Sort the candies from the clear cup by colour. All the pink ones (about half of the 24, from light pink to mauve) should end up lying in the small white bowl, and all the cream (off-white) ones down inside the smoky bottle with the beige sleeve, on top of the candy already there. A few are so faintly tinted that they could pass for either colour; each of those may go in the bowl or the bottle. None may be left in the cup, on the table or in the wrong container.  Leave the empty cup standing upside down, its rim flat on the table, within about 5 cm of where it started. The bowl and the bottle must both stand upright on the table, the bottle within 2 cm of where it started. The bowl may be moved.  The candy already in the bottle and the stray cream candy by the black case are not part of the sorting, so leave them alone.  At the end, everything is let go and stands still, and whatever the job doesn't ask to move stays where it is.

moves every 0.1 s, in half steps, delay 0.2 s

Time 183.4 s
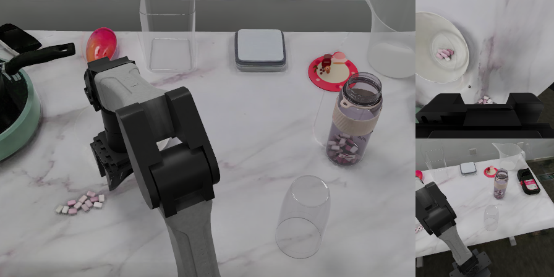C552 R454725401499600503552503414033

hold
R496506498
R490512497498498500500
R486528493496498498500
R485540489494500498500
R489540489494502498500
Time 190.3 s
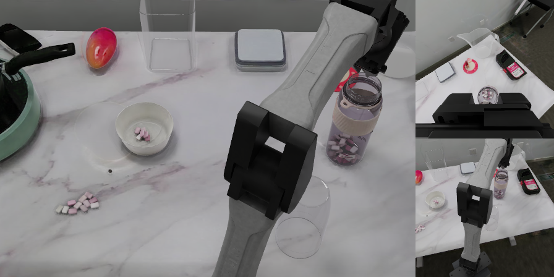C552 R567676425534578553582503442013

R505512514
R501504512
R501494510502498498514
R501490510504498496514
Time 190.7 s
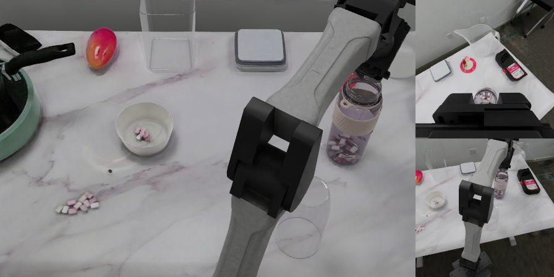C552 R569681426533579551583501444013

R500488508504498496513
R500488508
R500488506
R500486506
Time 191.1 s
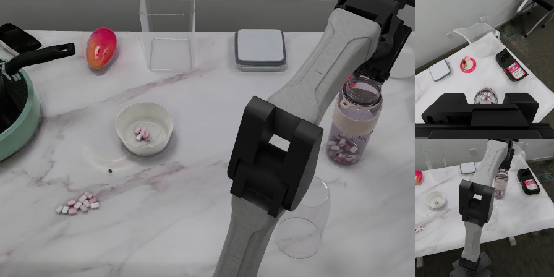C552 R569681426533579551583501444026

R500486506
R500484506
R500484506
R500486506
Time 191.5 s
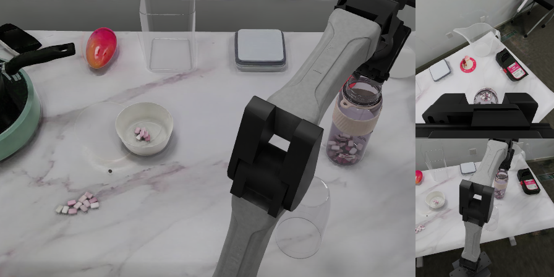C552 R569682426533579551583501444025

R500486506
R500484506
R500484506
R500484508
R500484508
R494446498511498491500
R489410489519498487500
R442404507511482487500
R397402526503464488500
R355420547497444486500
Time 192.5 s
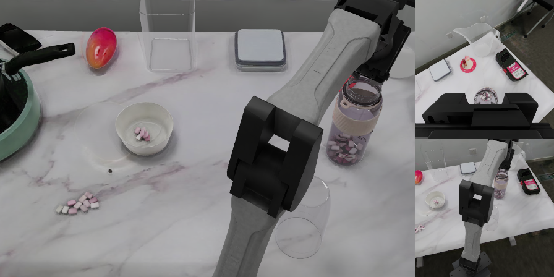C552 R568681425533580551583501444025

R341444558495434484500
R338482542487432487500
R340498534483430487500
R339506518483430485500
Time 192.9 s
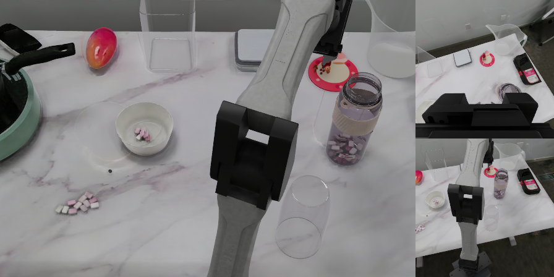C552 R542674431519583553596497471025

R338506510487428485500
R339510494487426485500
R342524475483426485500
R347534461481426485500
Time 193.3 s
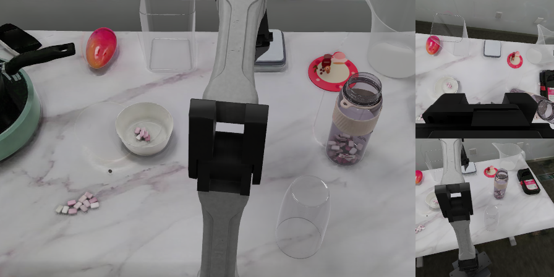C552 R512678433503589546599491511025

R351536451483424485500
R358542436485424485500
R365544426487424485500
R377544417491426487500
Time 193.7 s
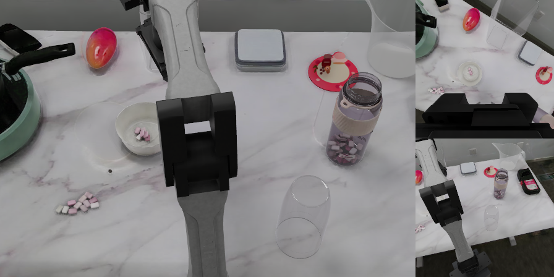C552 R483689426493595530585490552025

R387540413495428490500
R404548410493436490495
R415560411491442490495
R438566436492464492500
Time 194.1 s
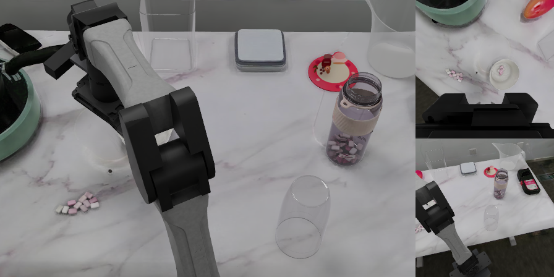C552 R461704409492599513556494582024

R455564459494482494500
R473550484496496496500
R484544493496502496500
R484532497498504498500
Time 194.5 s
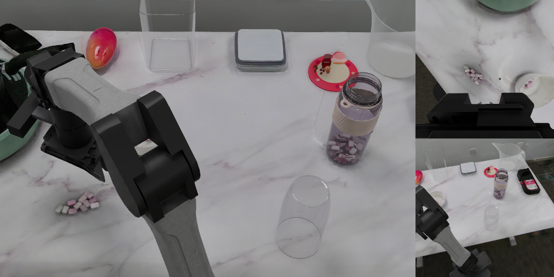C552 R451717396496600504538498593020

R482520499
R484512499502504502500
R486508499
R486502503
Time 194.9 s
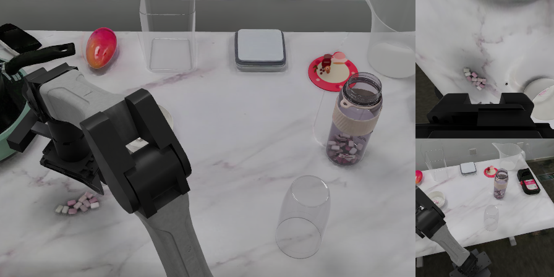C552 R450724395499600500538500592020

R488498505
R488494507
R488494507
R488494507
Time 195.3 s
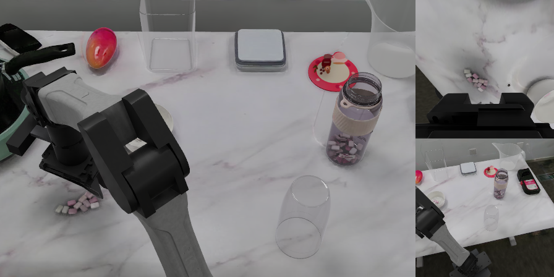C552 R450726394499600500539501592020

R488494507
R488494507
R488494507
R490494507
R492494506
R494494506
R494494508
R494494508
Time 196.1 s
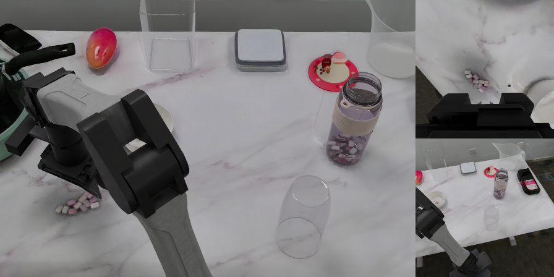C552 R449726394499600500540500592020

R494494508
R494494506
R494494508
R494494506
R494494506
R494494506
R496492508502530502500
R498488508502558502500
R501486510502582504500
R505484510500594504500
R502498506498582502500
R494514498498564500500
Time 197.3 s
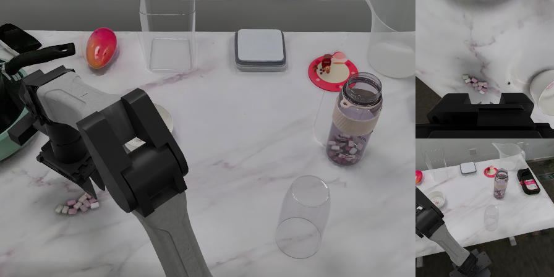C552 R448725394498600501561500580020

R489530489496540498500
R487540487496526496500
R495542484494516496500
R499542480494510494500
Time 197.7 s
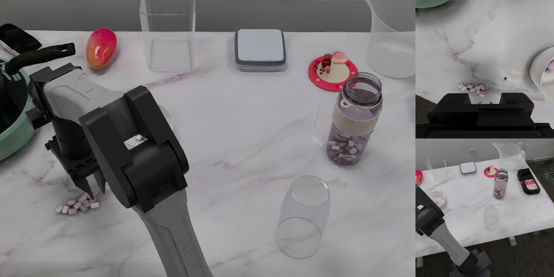C552 R447728395498600501582501558020

R503532484494506494500
R503522490496504496500
R504514494
R506508494
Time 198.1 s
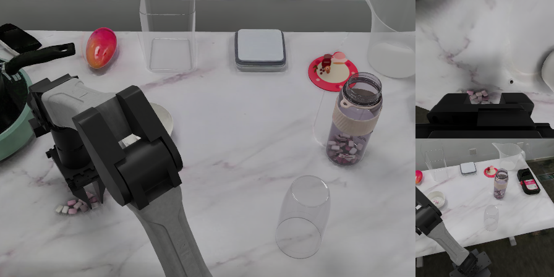C552 R446733393499600499585501553020

R506508494
R506508494
R506508494
R508508494
R508508494
R506506494
R506504496
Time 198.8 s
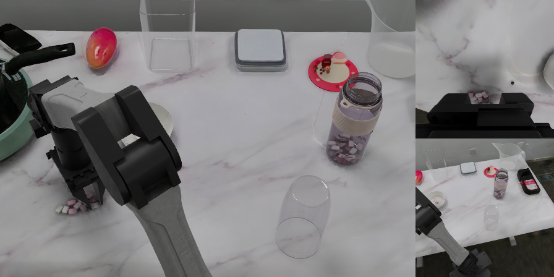C552 R445734393499600499585501553020

R504502496
R504502496
R504502496
R504502496
R504502496
R504502496
R504502496
R504502498
hold
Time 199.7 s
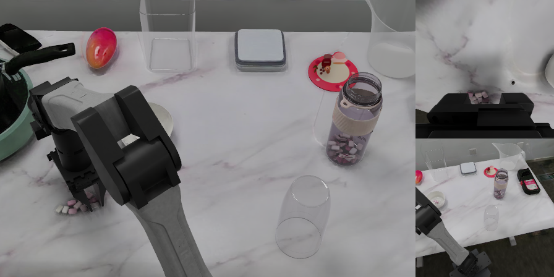C552 R446735393500600498585501553020

R502500500500500500480
R502500500500500500480
R502500500500500498489
R502500500500500498489
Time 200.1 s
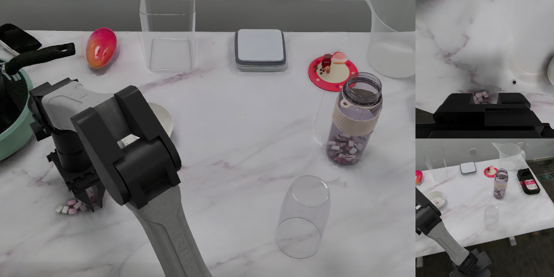C552 R446735392500600498585502553012

R502500502500500500489
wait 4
R496460508510500507490
R489420517521500517490
R493368510521500515490
R496326504517500513490
R491362511515500511490
R481416525519500515490
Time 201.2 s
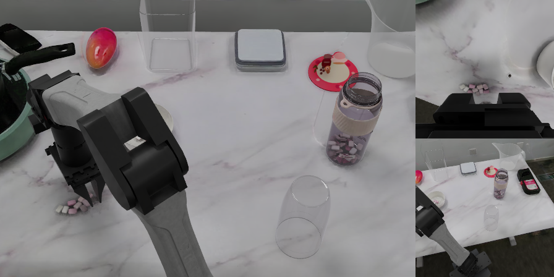C552 R447726391499600499585502553012

R494508508502500502490
R508570492487500489490
R509566489487500489490
R509546487489500491490
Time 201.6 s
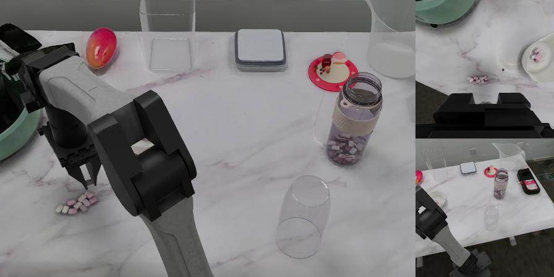C552 R446717392496600503585502553012

R502506500
R494490508
R496490506
R496490506
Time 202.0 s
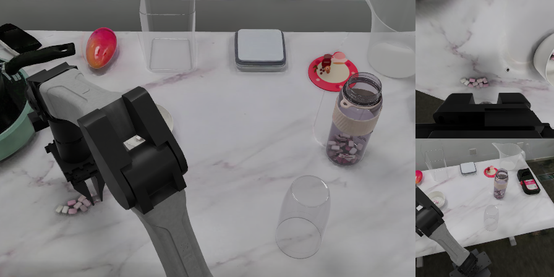C552 R447725390501600496585501553012

R496490506
R496490506
R496490506
R496490506
R496490506
R496490504
R496490504
R494462508513500509490
R491432513519500515490
R493388522521502517490
R494358532521504515490
R512344559525512517490
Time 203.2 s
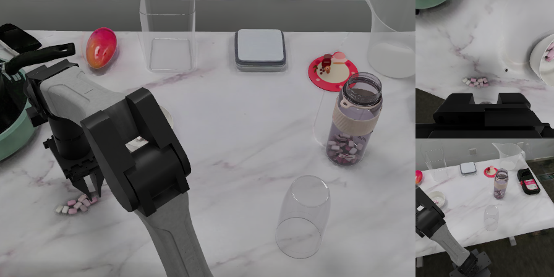C552 R447721391498600500585502553012

R531340578529520520490
R570354594531530518490
R592370601533534516490
R612394597533534512490
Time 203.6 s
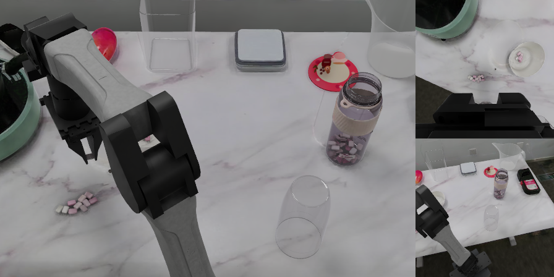C552 R449699398492599509588503547012

R626408593531534510490
R639424582530534506490
R647432575530534504490
R652440565528534500490
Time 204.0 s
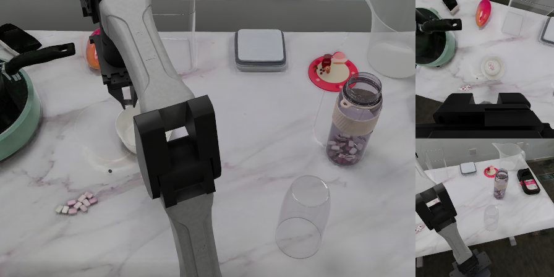C552 R468684415489596526597504526012

R654438559530534500490
R659442549532534496490
R662450536530534494490
R665452518526534492490
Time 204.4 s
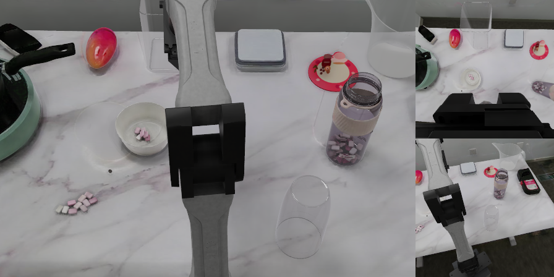C552 R493677427496591541600503503012

R669448506525534490490
R670446492525534488490
R669446484527534486490
R666448468525534484490
